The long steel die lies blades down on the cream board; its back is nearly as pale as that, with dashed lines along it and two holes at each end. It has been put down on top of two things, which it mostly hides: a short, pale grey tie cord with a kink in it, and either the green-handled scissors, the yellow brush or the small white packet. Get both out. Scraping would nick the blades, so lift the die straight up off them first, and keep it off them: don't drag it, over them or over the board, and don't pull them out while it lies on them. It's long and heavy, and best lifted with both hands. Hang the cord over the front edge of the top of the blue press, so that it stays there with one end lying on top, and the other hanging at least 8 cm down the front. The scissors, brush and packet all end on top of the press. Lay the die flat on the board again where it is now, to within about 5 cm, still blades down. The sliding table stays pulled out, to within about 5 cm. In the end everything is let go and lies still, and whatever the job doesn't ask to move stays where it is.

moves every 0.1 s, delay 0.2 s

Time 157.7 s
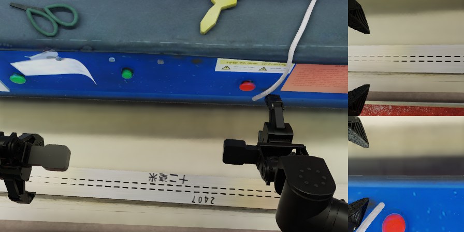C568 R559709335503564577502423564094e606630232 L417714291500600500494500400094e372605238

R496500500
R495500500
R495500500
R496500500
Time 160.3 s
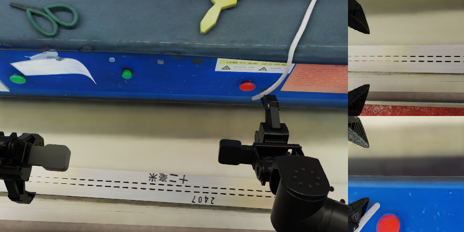C568 R558709334503564577502423564094e605631233 L417714291500600500494500400094e372605238

hold
hold
R501500499
hold
hold
R501500500
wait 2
R501500500
R501500499
hold
R501500500
hold
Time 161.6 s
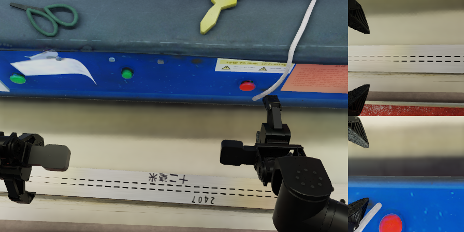C568 R558709334503564577502423564094e606631232 L417714291500600500494500400094e372605238

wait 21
R501500499
hold
hold
hold
R500500499
hold
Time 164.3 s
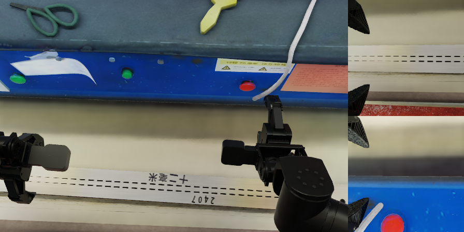C568 R559709334503564577502423564094e606630232 L417714291500600500494500400094e372605238

hold
R501500500
hold
R503500499
R503500498
R509500495
R514500492
R519497482
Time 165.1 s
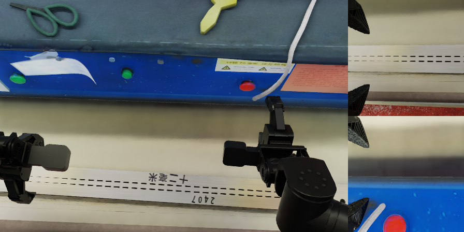C568 R560709333502564577502423564094e608629230 L417714291500600500494500400094e372605238

R517495474
R511498480
R509498482
R507495482
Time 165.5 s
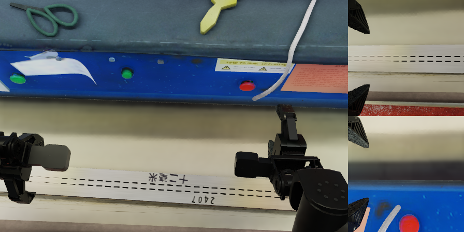C568 R566707327502564577502423564094e612626226 L417714291500600500494500400094e372605238

R507496482
R506497485
R506497488
R505499491
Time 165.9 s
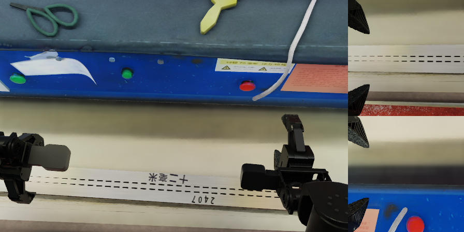C568 R568706320502564577502423564094e615623222 L417714291500600500494500400094e372605238

R504499493
R503499494
R503498494
R503499494
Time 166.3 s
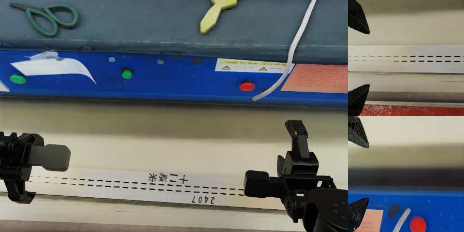C568 R569705316502564577502423564094e617621219 L417714291500600500494500400094e372605238

R503499494
R503499494
R503499497
R502500499
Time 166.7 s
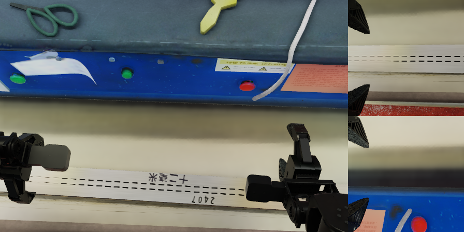C568 R570704314502564577502423564094e618620218 L417714291500600500494500400094e372605238

hold
hold
hold
hold
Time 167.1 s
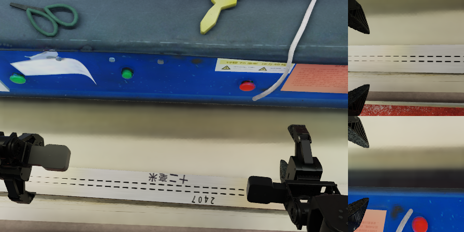C568 R570704314502564577502423564094e618619218 L417714291500600500494500400094e372605238

hold
hold
hold
hold
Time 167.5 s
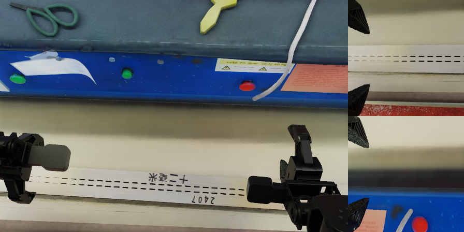C568 R570704314502564577502423564094e618619218 L417714291500600500494500400094e372605238

hold
hold
hold
hold
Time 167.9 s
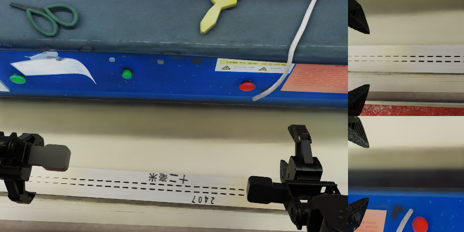C568 R570704314503564577502423564094e618619218 L417714291500600500494500400094e372605238

hold
hold
hold
hold
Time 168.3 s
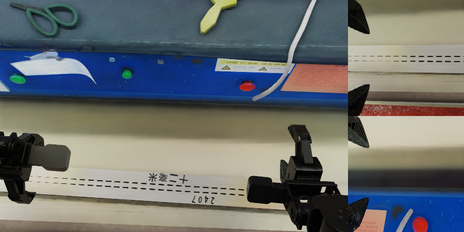C568 R570704314503564577502423564094e618619218 L417714291500600500494500400094e372605238

done
